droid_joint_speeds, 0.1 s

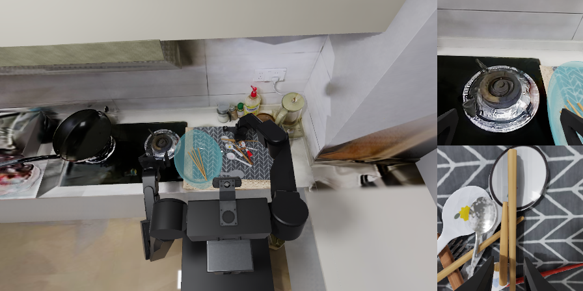R joints -71 8 104 -28 -58 53 36, 569 -91 39, 3 17 -98, 99 -12 0, 27. L joints -7 -18 18 118 26 -5 -46, 401 347 199, 93 1 -37, 2 -100 3, 99. Camera -171 23 1298, 48 0 -88, -3 -100 -2

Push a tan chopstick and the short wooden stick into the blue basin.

[0.04, -0.07, 0.03, 0.15, 0.08, 0.06, -0.13, 0.72, 0.00, 0.00, 0.00, 0.00, 0.00, 0.00, 0.00, 0.01]
